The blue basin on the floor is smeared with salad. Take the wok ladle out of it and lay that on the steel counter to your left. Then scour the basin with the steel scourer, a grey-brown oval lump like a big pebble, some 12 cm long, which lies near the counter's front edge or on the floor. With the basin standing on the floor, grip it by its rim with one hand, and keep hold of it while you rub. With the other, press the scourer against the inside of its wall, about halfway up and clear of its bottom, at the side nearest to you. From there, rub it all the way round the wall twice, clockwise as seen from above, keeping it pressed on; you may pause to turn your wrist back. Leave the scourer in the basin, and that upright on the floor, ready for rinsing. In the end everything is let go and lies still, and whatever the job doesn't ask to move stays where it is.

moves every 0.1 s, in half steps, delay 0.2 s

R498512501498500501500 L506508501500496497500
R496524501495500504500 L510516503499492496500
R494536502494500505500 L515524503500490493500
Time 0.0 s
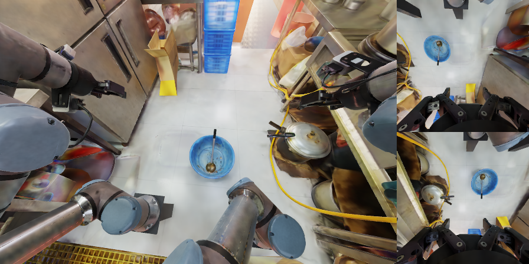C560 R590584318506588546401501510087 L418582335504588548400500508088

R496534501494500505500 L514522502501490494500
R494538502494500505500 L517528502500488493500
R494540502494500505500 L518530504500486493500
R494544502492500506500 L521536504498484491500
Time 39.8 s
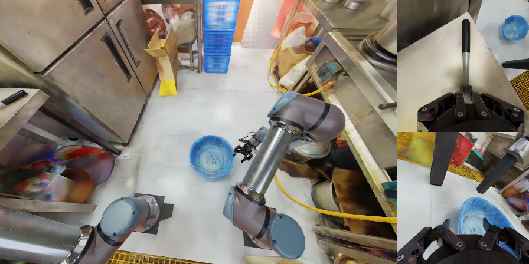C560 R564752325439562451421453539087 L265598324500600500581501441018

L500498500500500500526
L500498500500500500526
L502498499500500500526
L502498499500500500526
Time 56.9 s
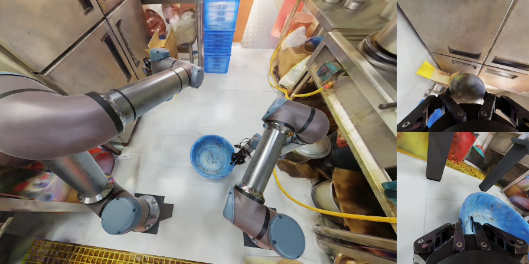C560 R557768320439562451421453539024 L433617423465524591474404515080

L642652471455544517490
L697724431433562524490
L655680439446550519490
L688732393430562524490
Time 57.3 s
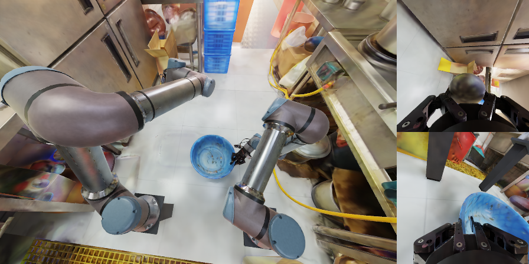C560 R557768320439562451421453539024 L452637421480540589488409538080

L640680410443548518490
L662718363429558522490
L619666388445544517490
L632696343433554521490
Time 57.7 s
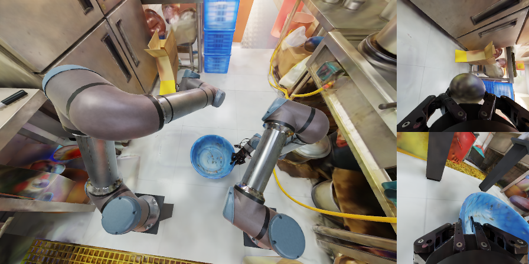C560 R557768320439562451421453539024 L472662410496561579507422562080

L598648374449540516490
L605670331436548519490
L602680298427550521490
L578644329439540516490
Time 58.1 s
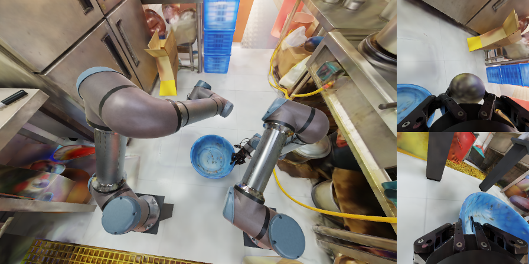C560 R557768320439562451421453539024 L486683394504579561526440576080

L572644305433542518490
L559632298433540518490
L552626289432540520490
L541612291433536518490
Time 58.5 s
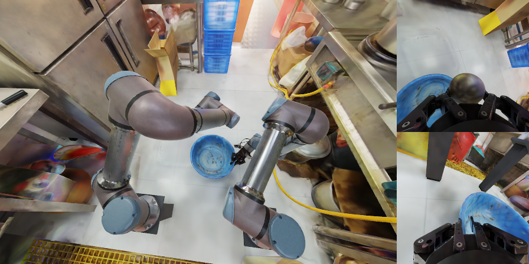C560 R557768320439562451421453539024 L496702372507593536545465582080

L530590313441530518490
L520568346451524515490
L512546387466516511490
L507528427478510507490
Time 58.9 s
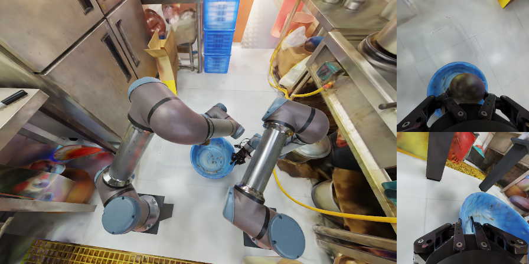C560 R557768320439562451421453539024 L501715348503599510558490581080

L503516458488506504490
L500508477492502503490
L499504486
L498504491
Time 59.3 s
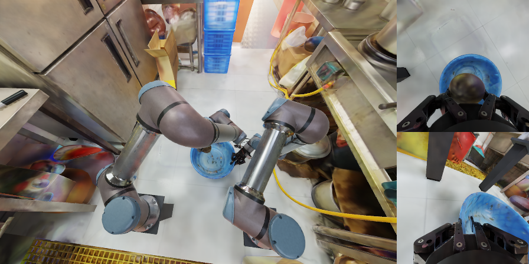C560 R557768320439562451421453539024 L502718340500600501562499579080

L501502494
hold
hold
hold
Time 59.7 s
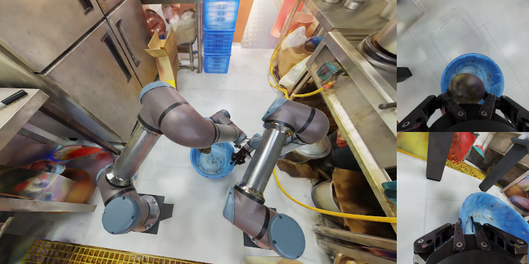C560 R557768320439562451421453539024 L502718339499600500562500579080

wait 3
L499502506502500499490
L501506517509500498490
L502512536518498497490
L504520560528494496490
L509524587538490494490
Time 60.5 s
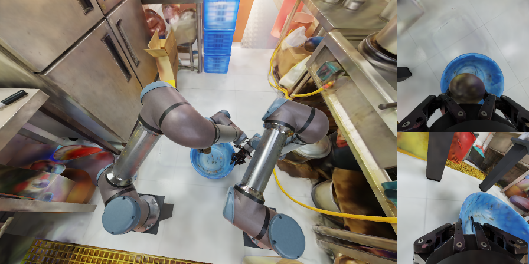C560 R557768320439562451421453539024 L502719340500600501562499579080

L513526611550486492490
L515524635560482489490
L517516653570476486490
L517504669578470483490
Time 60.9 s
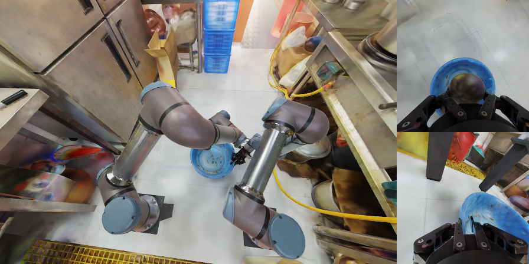C560 R557768320439562451421453539024 L503722351502598518558484580080

L514488679584464478490
L509468682590458473490
L502448680594452468490
L491428671598446463490
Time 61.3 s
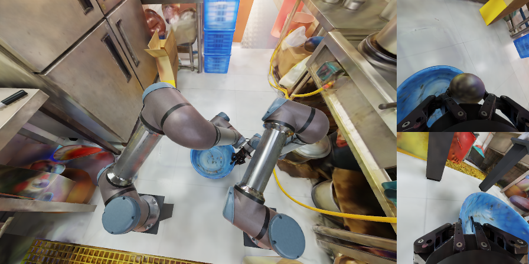C560 R557768320439562451421453539024 L505722372505587550546454576080

L478410655598440457490
L464396636597434453490
L445388613595430447490
L429384585593428444490
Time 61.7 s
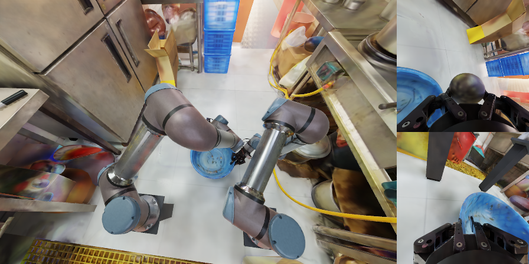C560 R557768320439562451421453539024 L505713393501559581520421557080

L414390556589426439490
L402400530587424436490
L394414503580424433490
L389432480576426431490
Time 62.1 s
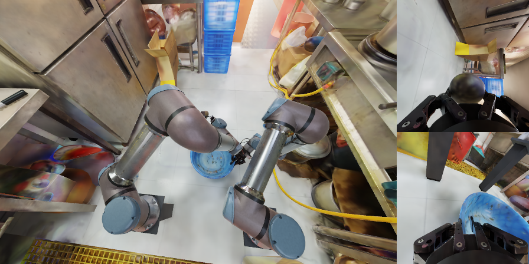C560 R557768320439562451421453539024 L497700403484525595486404523080

L387452461567428430490
L390474446562430432490
L398492437556434434490
L409508431548440438490
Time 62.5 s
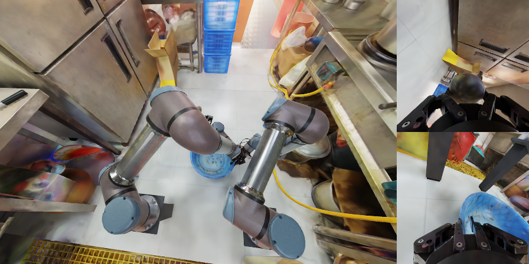C560 R557768320439562451421453539024 L484691401459504591458411485080

L422518431542446443490
L434526434535452450490
L448528442529460455490
L461526452522468466490
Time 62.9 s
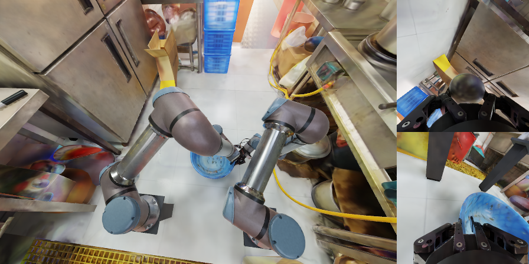C560 R557768320439562451421453539024 L473692393438500579445429456080

L470522465516476475490
L482516476511486484490
L489510486505492491490
L494506492502496496490
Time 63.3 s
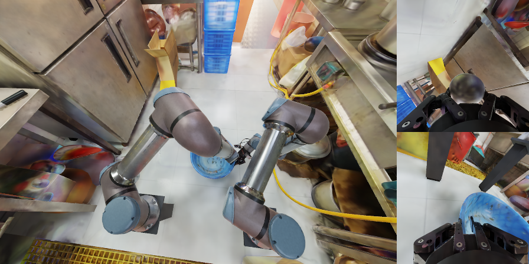C560 R557768320439562451421453539024 L468695388429502570442441443080

L496502495
hold
hold
hold
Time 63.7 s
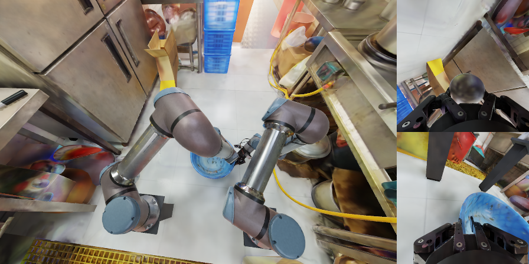C560 R557768320439562451421453539024 L468695387428503569442443442080

hold
L497500500502498496490
L491500492509494488490
L481504482517486477490
L468508469528476461490
L459516453541466445490
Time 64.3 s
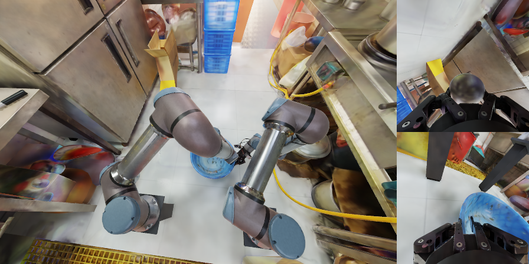C560 R557768320439562451421453539024 L467696386427504568442445440080

L451526439552454430490
L450538425562444417490
L453552413571434405490
L466566403576424396490
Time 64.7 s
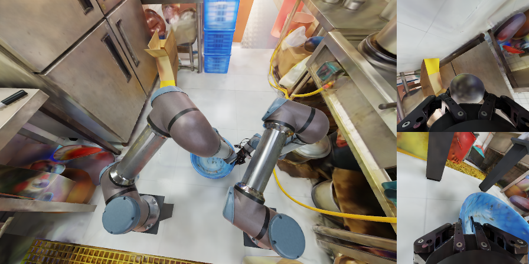C560 R557768320439562451421453539024 L462698380419511557442472424080

L483580397581416389490
L507590394582408384490
L532598394581400382490
L563598398577396380490
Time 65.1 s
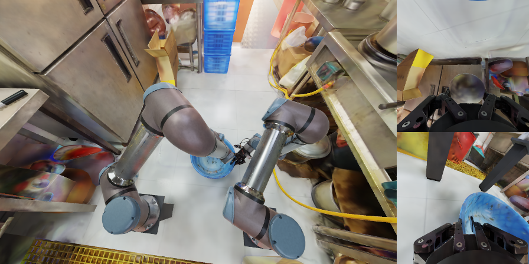C560 R557768320439562451421453539024 L458706368413533537468520407080

L591592405570392381490
L617580412561390382490
L637564422551390385490
L652544431541394390490
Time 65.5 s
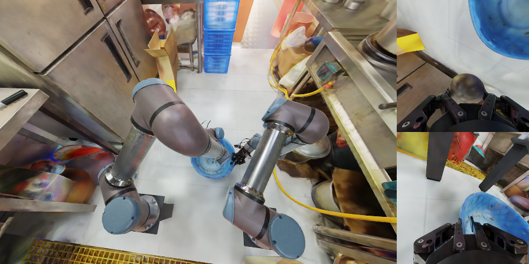C560 R557768320439562451421453539024 L465718356427566518527551418080

L660524440531398396490
L661504450523406402490
L653486456514416411490
L640472463507428421490
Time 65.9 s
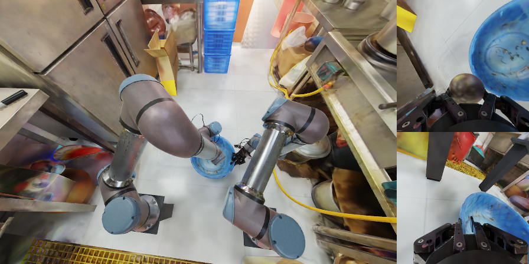C560 R557768320439562451421453539024 L483723347459591506578538450080

L621466470502440433490
L597464476500452447490
L571470483498466461490
L545480490499478476490
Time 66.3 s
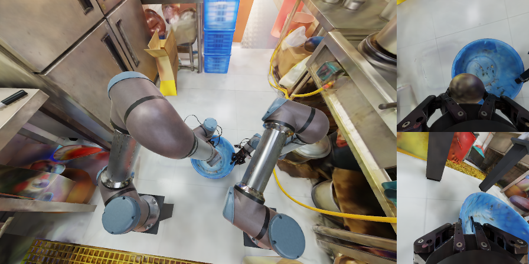C560 R557768320439562451421453539024 L499721343489599501597511477080

L525488496499488486490
L512494499500494493490
L504496499
hold
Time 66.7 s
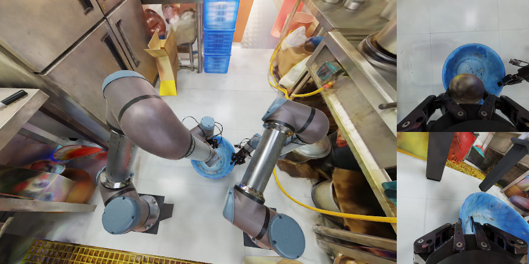C560 R557768320439562451421453539024 L505718342499600500599501485080

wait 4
R498498501500500497490
hold
R497498502
R495496504499500496490
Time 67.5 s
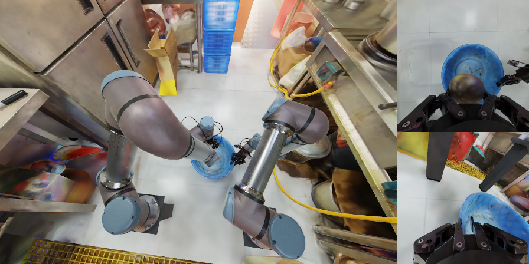C560 R557768320439562451421453539024 L505718342500600500599500486080

R495496504
R494496502
R492496503499500496490
R494496502
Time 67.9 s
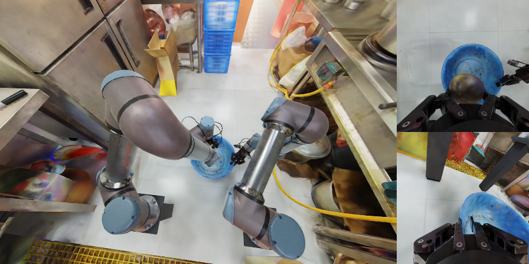C560 R557768320440563451420454539024 L505718342500600500599500486079

R494496502
R495496504499500496490
R495498504
R497498502
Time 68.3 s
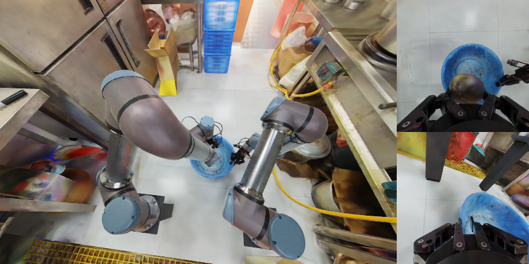C560 R556768320441563451420456539024 L505718342500600500599500486079

hold
hold
hold
hold
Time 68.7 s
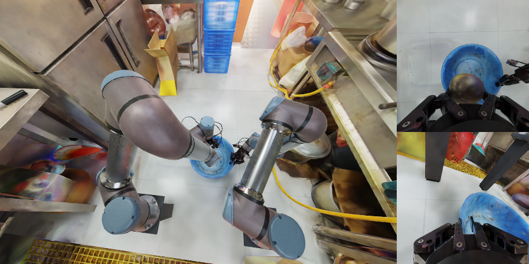C560 R555767320441564450419457540024 L505718342500600500599500486079

hold
L500502500500498500490
L502506499497494500490
L503514498497488500490
L505522494493480500490
L506532488490470500490
L509540485486460501490
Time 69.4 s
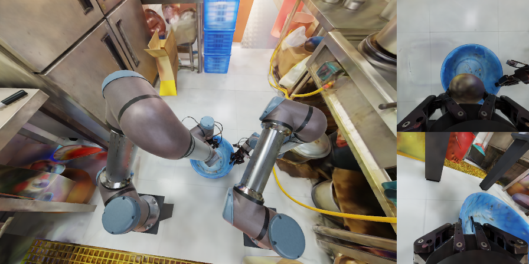C560 R555767320441564450419457540024 L505719341500600499599500489079

L508550481483452501490
L510558477478444501490
L510566474477436503490
L511572471474430505490
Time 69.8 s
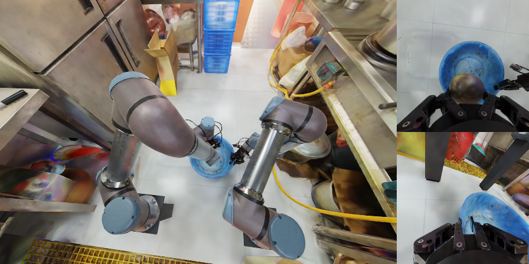C560 R555767320441564450419457540024 L506724340501600493600500506079

L514578469470424508490
L513582467469418512490
L513586465467412513490
L512588460465408517490
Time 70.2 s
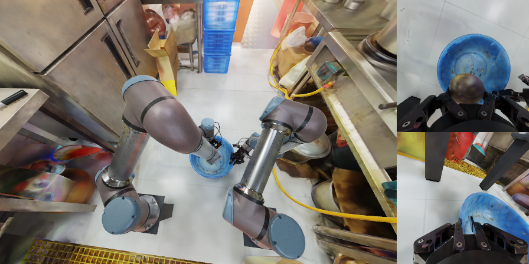C560 R555767320441564450419457540024 L508732336502598483594504534079

L511590459463404521490
L510592457461402522490
L509594455460402526490
L509594455459402529490
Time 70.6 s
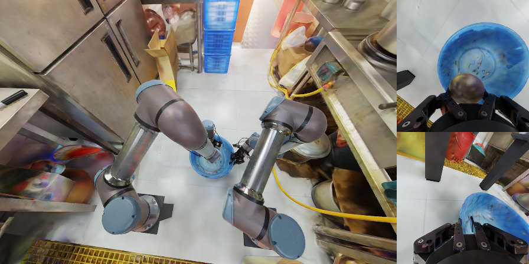C560 R555767320441564450419457540024 L510743332505595470573517566079

L507594454457402533490
L506592455457402536490
L505590454456404539490
L503586455458406540490
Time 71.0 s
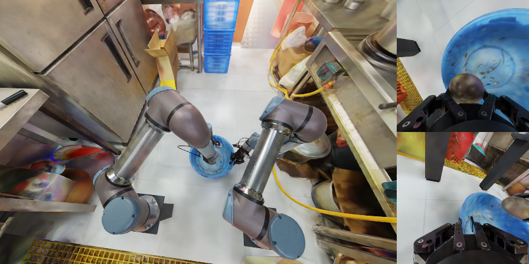C560 R555767320441564450419457540024 L511754326509590457538537585079

L501582456456410541490
L500580457457414543490
L498576458457418543490
L497572460459422542490
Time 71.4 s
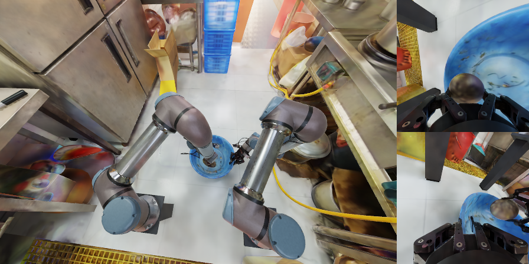C560 R555767320441564450419457540024 L512764321514583446497555583079

L496566462461428541490
L496560465462434539490
L496554468465440537490
L495548471467448533490
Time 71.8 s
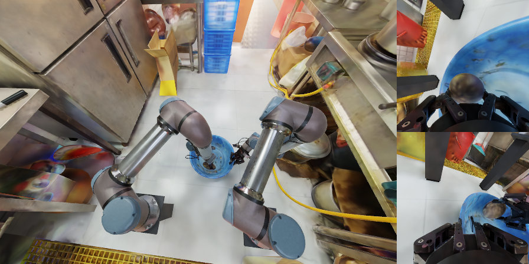C560 R555767320441564450419457540024 L512772316519576437462565567079

L495542474472454529490
L496536478477462526490
L497528482480470520490
L497520487485478514490
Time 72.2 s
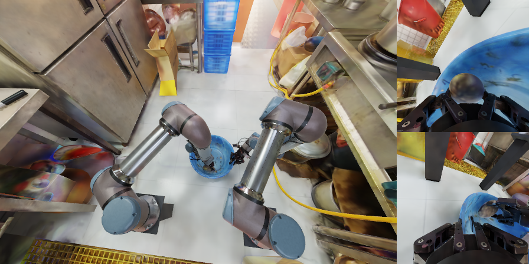C560 R555767320441564450419457540024 L511778313523570433441565548079

L498512491490486510490
L498508494494492505490
L498504497
L498502497
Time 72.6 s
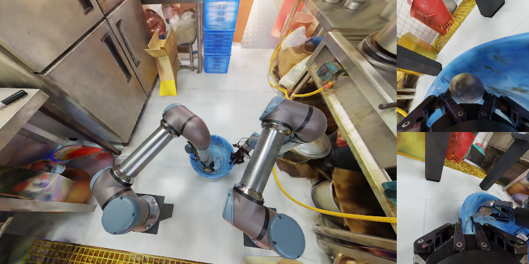C560 R555767320441564450419457540024 L511780312525568431434564539079

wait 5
L495500496
L490500490
L489500486
L491502482
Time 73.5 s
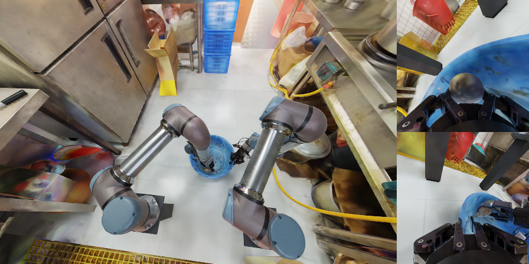C560 R555767320441564450419457540024 L511780311525567430433564537079

L496502485
L499502488
L490502493501510504490
L476502498502518509490
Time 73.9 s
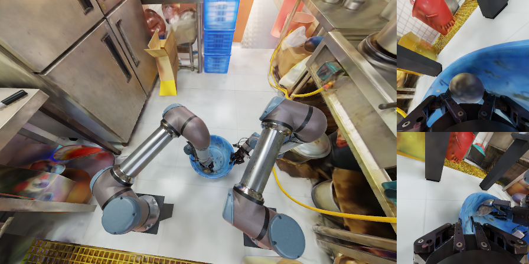C560 R555767320441564450419457540024 L509781310526567430433564537079

L465502504504526512490
L468500507504524512490
L463498511504526512490
L461498512504528512490
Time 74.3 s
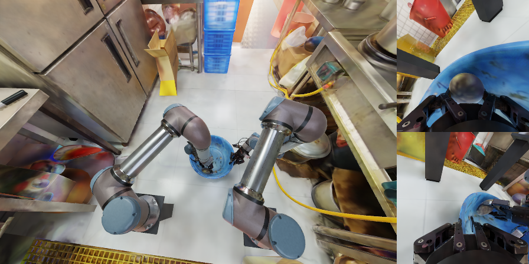C560 R555767320442564450419457539024 L507781309518568429434562543079

L457498516505532514490
L464498515506528511490
L463498518507528512490
L463498521507530512490
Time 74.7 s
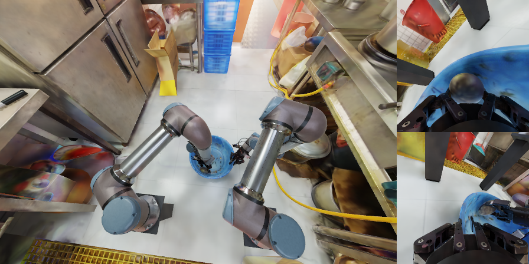C560 R555767320442564450419457539024 L502781311507570429436557551079

L460498523507532512490
L467496520506528511490
L466496521507528510490
L466496524509528511490
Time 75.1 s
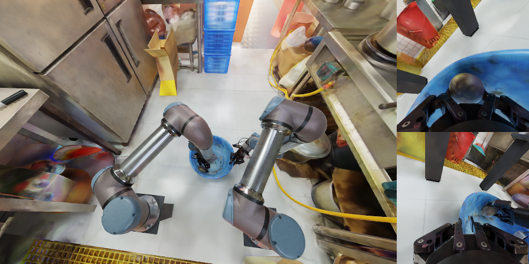C560 R555767320442564450419457539024 L497781313495572431440553560079

L462498526510530513490
L468498524509526511490
L468498527509528511490
L468498530510530510490
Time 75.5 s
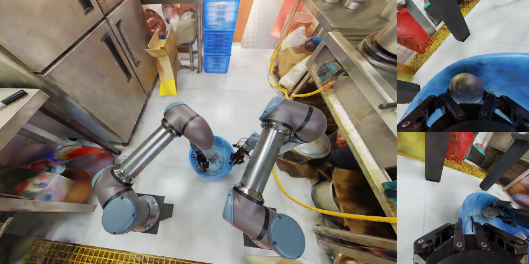C560 R555767320442564450419457539024 L493781316484574435445548568079

L466496534510532510490
L470496530509528508490
L472496532509528508490
L471496535512530509490
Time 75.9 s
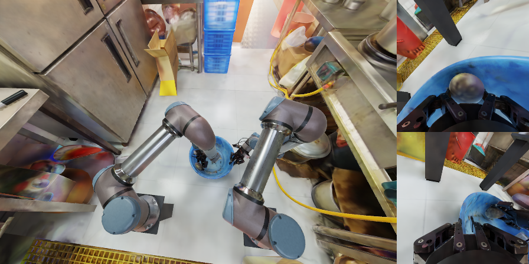C560 R555767320442564450419457539024 L489781319474576440452543576079

L471498538512532509490
L474498532512528509490
L475498537512528509490
R502500503 L476498538512528509490
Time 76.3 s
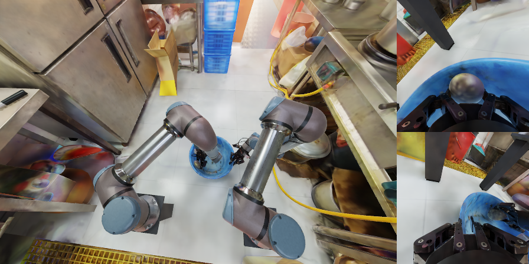C560 R555767320441564450419457539024 L486781323464577447460538583079

R502500503 L475496542513532507490
R502500503 L478496537510528507490
R502500503 L479496539512528506490
R502500503 L482496542512530506490
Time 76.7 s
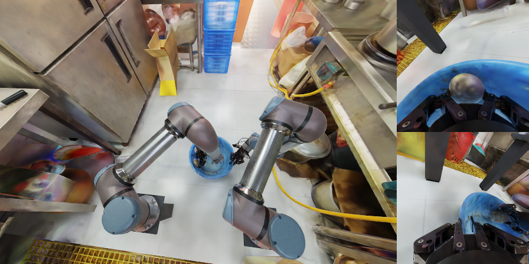C560 R555767320441564450419457539024 L483781328456578456469533589079

R502500503 L481496545514530505490
R504500502 L485496539512526506490
R504500502 L486496541514528505490
R504500502 L486496544514530505490
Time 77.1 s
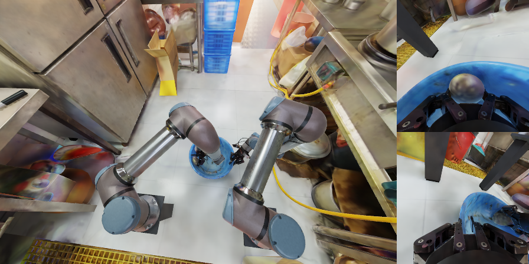C560 R555767320441564450419457540024 L481781332450580465480528594079

R504500502 L487496548515532503490
R504500502 L489496541512528503490
R504500502 L490496543512528503490
R504500502 L493496543512528503490
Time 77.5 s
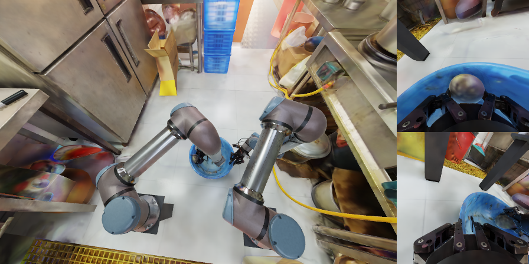C560 R555767320441564450419457540024 L480781338446581476491522597079

R504500502 L494496548514530502490
R504500502 L496496544514528502490
R504500502 L498496547514528502490
R504500502 L499496548514528502490
